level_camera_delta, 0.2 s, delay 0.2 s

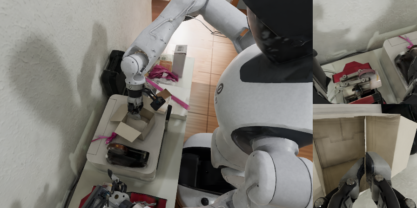R -90 750 393, -2 85 -53, -43 -48 -76, 1. L -187 624 79, -84 29 46, 48 1 88, 120. Camera 1017, 0 85 53, 100 0 0

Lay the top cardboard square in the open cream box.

R500502501501500500517
